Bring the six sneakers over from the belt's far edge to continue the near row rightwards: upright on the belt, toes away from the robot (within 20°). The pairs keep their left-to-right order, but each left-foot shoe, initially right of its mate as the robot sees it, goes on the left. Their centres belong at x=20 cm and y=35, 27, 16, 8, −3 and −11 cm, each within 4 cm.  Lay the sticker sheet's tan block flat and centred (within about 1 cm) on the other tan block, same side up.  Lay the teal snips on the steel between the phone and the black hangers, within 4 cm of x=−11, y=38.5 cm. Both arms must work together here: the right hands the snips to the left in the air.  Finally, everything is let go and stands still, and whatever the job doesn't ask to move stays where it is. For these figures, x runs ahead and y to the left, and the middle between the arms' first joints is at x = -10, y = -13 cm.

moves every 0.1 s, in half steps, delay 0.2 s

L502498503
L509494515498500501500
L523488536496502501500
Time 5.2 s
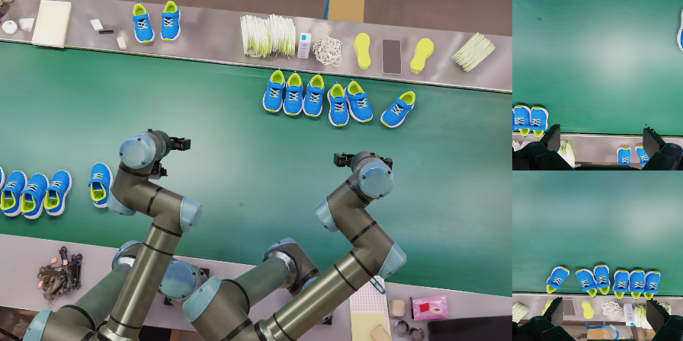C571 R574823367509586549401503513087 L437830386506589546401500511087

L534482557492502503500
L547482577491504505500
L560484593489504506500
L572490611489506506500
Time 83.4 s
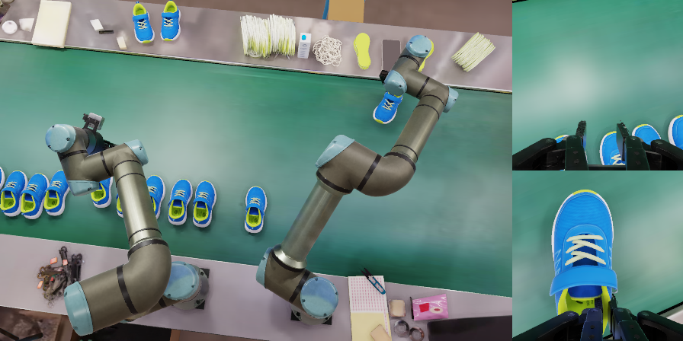C571 R627916466496600503412495548008 L381875400513594531592500462035

R371484494500440497492
R362484489500436497492
R356484481502434499492
R349484473499430498492
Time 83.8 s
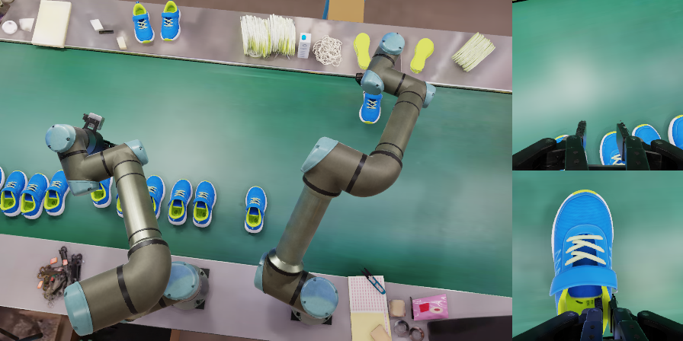C571 R605913466496600501401496515008 L381875400513594531592500462035

R346486462499426498492
R342486453500424497492
R342488443502422499492
R341488436502420499492
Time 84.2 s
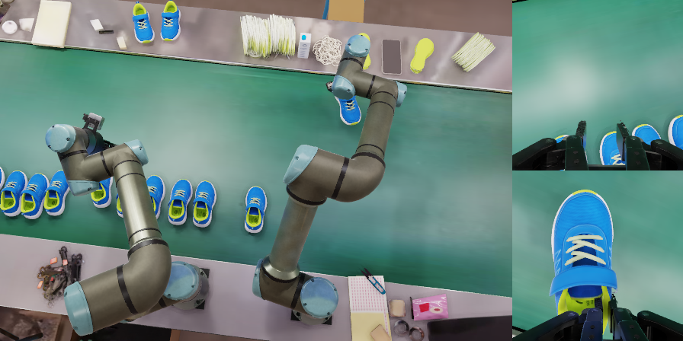C571 R573911459497600499407497464008 L381875400513594531592500462035

R344490426499418498492
R348492416499418498492
R353496406499416498492
R359498400500416497492
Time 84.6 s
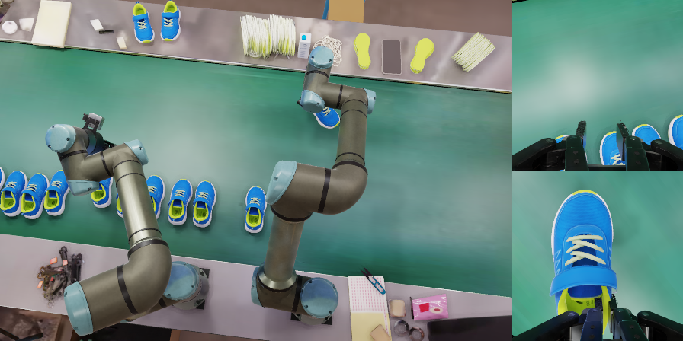C571 R545909446498600498436498423008 L381875400513594531592500462035

R365500392500416497492
R372502384499416498492
R383504379499418498492
R393506376499418498492
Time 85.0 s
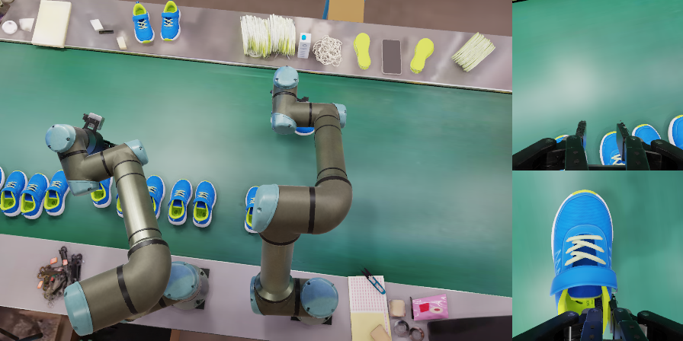C571 R520909427500600498484498401008 L381875400513594531592500462035

R404508374499420498492
R412510374499422498492
R422512373499426498492
R433514375499428498492
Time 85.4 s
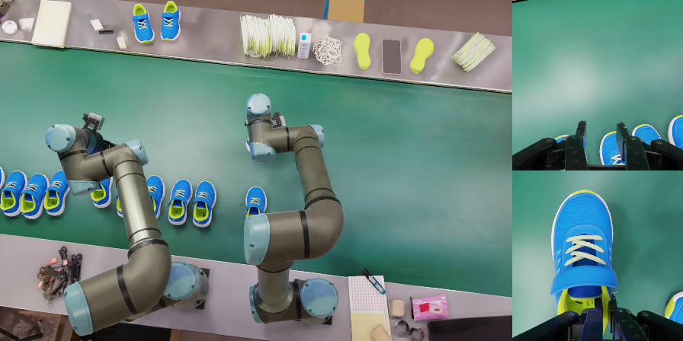C571 R503910407502600498529497404008 L381875400513594531592500462035

R444514379497430500492
R451516381497432500492
R458516388499438498492
R466516395499442498492
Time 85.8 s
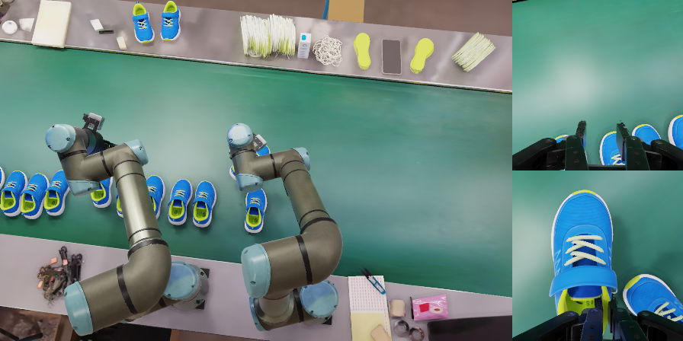C571 R491912385503600498568496427008 L381875400513594531592500462035

R475516403499446498492
R481516411497450500492
R486514420500456500492
R487512431500464500492
